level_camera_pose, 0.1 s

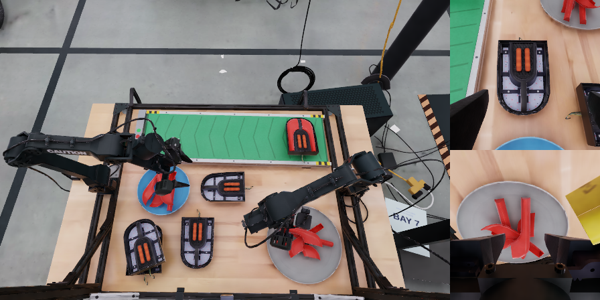R 211 937 146, 34 93 -10, 28 0 96, 60. L -123 828 293, 74 66 -8, -6 -4 -100, 79. Camera 1034, 0 91 41, 100 0 0
R553734287534593490528500596060 L469707323574566492494496400079

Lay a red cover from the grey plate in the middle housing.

L462708323583555492492497400080
